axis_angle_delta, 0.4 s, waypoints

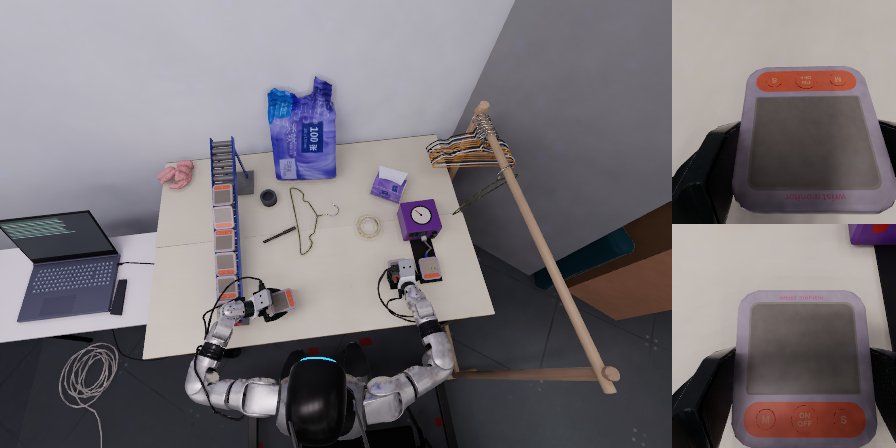R 395 -237 47, 73 13 -67, 18 -98 0, 70. L 263 158 94, 31 -76 -57, -93 -38 -1, 70. Camera 57 -45 1145, 42 3 -91, 4 -100 -2

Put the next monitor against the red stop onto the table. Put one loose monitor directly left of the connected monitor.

right position: 0.5 -2.7 -1.5; rotation: -0.07 -0.84 -0.54 2.1; gripper: 5.8
left position: 0.4 -5.6 -3.9; rotation: 0.03 0.03 -1.00 27.2; gripper: 5.7
